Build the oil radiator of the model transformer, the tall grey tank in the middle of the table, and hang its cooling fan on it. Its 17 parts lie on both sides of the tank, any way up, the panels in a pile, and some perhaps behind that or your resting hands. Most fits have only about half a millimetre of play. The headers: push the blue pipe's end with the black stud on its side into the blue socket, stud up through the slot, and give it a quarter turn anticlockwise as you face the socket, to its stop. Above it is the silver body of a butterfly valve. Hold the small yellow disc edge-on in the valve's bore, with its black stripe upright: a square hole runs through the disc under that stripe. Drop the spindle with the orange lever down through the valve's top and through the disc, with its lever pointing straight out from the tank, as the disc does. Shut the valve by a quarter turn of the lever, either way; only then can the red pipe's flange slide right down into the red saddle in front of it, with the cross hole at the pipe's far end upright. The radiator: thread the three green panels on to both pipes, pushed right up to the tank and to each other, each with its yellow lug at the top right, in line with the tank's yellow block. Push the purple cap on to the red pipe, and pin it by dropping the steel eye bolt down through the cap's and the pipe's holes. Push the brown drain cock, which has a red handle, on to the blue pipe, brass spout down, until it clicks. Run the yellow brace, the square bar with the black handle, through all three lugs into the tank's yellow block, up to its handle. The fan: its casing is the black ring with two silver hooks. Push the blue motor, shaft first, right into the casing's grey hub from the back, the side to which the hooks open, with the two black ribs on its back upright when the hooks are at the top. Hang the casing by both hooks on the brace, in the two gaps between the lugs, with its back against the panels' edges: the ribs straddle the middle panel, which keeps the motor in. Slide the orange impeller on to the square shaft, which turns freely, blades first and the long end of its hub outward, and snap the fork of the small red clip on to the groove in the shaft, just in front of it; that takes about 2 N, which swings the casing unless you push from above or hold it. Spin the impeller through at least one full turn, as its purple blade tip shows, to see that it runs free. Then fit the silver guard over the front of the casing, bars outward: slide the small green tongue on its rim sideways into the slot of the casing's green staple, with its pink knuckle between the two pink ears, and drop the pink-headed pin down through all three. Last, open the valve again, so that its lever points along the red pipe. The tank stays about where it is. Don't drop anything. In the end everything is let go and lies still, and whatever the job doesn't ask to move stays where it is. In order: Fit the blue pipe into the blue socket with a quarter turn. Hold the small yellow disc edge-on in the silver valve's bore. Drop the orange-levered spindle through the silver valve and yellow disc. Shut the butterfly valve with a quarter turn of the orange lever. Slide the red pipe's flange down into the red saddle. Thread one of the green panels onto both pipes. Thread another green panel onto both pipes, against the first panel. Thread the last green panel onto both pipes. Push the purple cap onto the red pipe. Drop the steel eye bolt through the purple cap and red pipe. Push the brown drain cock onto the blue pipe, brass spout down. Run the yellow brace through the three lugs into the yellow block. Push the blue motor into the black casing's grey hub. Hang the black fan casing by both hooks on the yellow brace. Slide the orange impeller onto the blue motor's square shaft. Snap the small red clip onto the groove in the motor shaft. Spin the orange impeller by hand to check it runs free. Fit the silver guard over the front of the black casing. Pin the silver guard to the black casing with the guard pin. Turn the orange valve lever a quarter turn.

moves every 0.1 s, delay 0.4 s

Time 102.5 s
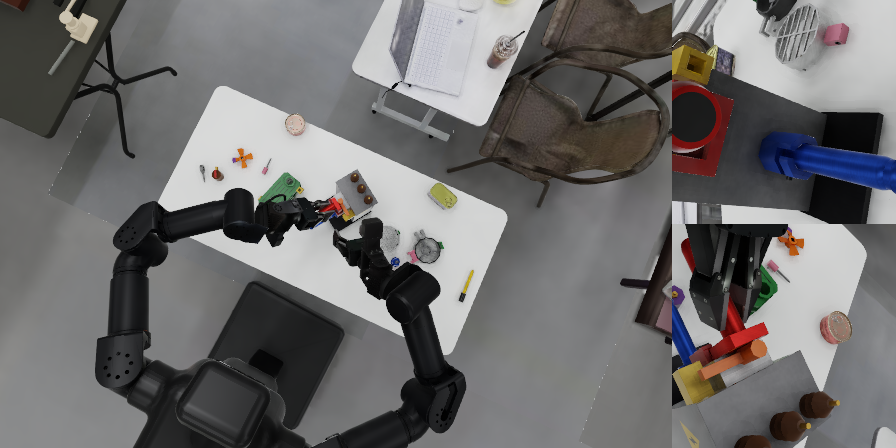C585 R507773273468574559595527518069e551737167 L494792289571568520451527583024e377743259

L500509500
L499509500
L499509500
L500508500
L500508500
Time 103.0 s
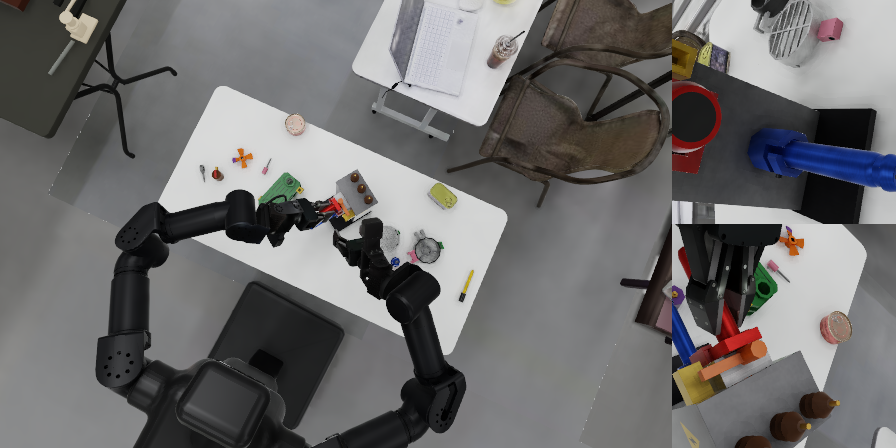C585 R507773273468574559595527518069e551737167 L494795289571568520451527582024e377745259

L500507500
L500506500
L499504500
L499503500
L500502500
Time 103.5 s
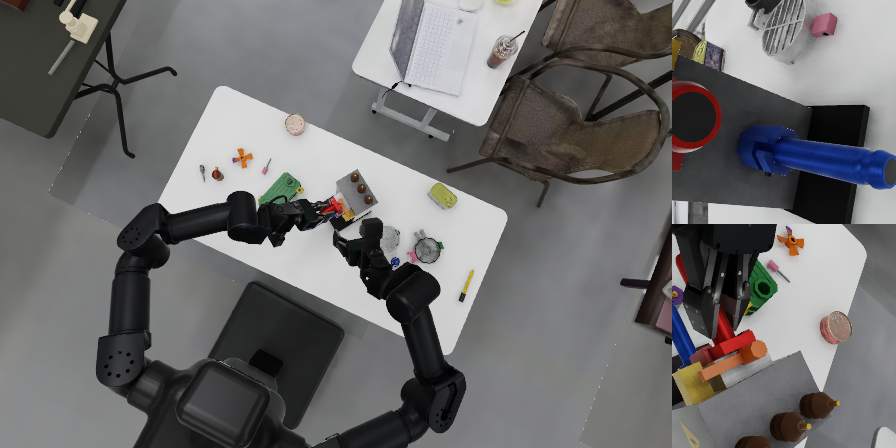C585 R507773273468574559595527518069e551737167 L494798289571568520451527582024e377746258

L500502500
L499502500
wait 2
L500501500500501500526
L500501500500501500526
L499501500500500500520
L499501499500500500505
hold
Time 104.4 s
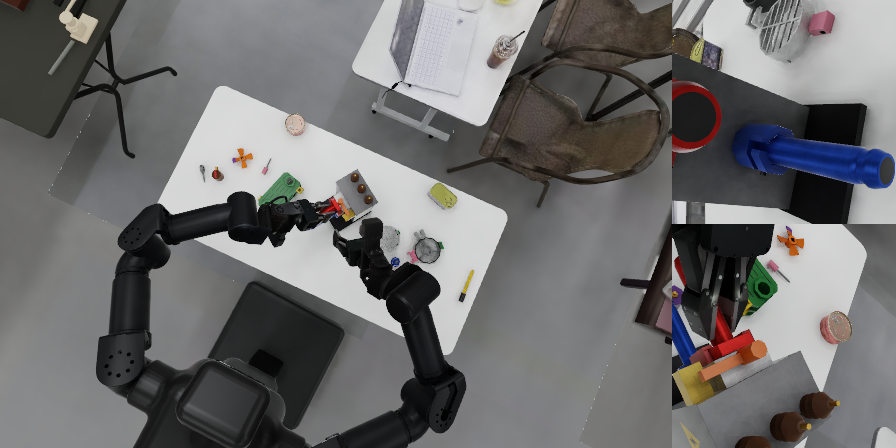C585 R507773273468574559595527518069e551737167 L494800289571568520451528583026e377746258

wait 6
Le500486506
Le500472511
L499498503e502464513
L499498503e504461512
L499496505e506458511
